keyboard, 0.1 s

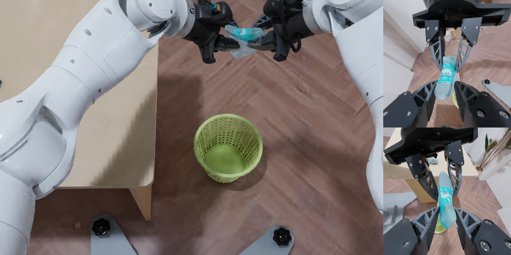R 136 674 528, -61 75 26, 19 -18 97, 29. L 92 676 530, 71 66 25, 5 31 -95, 32. Camera 818, 0 91 42, 100 0 0

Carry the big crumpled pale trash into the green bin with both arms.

R> d4 w2 x29 L> d4 f1 w3 i1 x32
